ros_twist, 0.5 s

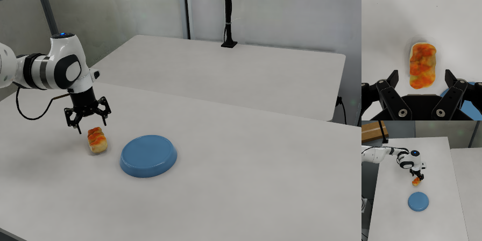R 611 209 74, 1 0 -100, 82 -57 1, 86. Camera -23 -612 761, 67 47 -57, 52 -85 -10

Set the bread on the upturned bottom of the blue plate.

twist: {linear: {x: 0.000, y: -0.001, z: -0.096}, angular: {x: 0.00, y: 0.00, z: 0.00}}
gripper: {position: 0.085}
